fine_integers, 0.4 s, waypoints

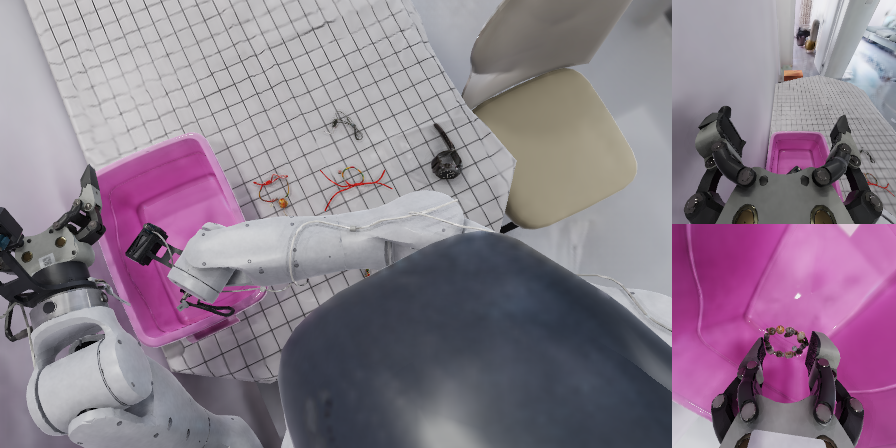R 371 231 123, 17 29 -94, 59 -80 -13, 58. L 472 289 490, 99 0 -12, 0 -100 0, 121. Camera 186 25 1043, 16 -8 -98, -43 -90 0
37067,23053,12344,-27578,-8759,-3754,5784,47205,28859,49039,-23519,-4,-20826,12060

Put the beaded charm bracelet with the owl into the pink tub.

36090,22864,4532,-28120,-8217,-3050,2358,47207,28851,49029,-23521,-1,-20824,12060
